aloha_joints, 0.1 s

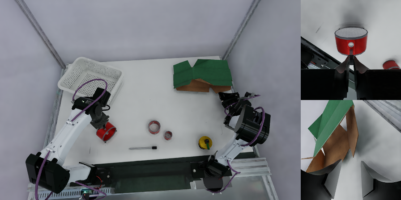R joints -32 108 33 59 -22 45, 410 -463 57, 95 -15 -26, -30 -60 -74, 45. L joints -22 78 70 -75 -17 -68, 226 236 151, 20 23 -95, 73 -68 -1, 12. Camera -85 13 959, 48 -3 -88, -6 -100 0
[-0.391, 1.364, 1.223, -1.305, -0.298, -1.191, 0.13, -0.562, 1.879, 0.575, 1.035, -0.393, 0.778, 0.49]

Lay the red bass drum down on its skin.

[-0.322, 1.379, 1.265, -1.386, -0.340, -1.419, 0.00, -0.562, 1.879, 0.575, 1.035, -0.393, 0.778, 0.49]
